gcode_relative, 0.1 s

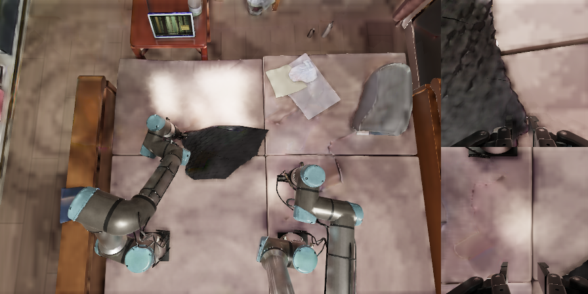R 350 -296 253, 0 0 -100, 0 100 0, 40. L 588 225 8, -3 -25 -97, 11 96 -25, 23. Camera 309 24 1387, 16 -1 -99, 0 -100 1

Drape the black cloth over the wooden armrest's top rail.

T1 G91 G1 X0.0 Y0.0 Z0.0 A0.0 B0.0 C0.0 S39.6
T2 G91 G1 X-0.2 Y0.1 Z1.6 A0.8 B-0.1 C0.0 S0.0
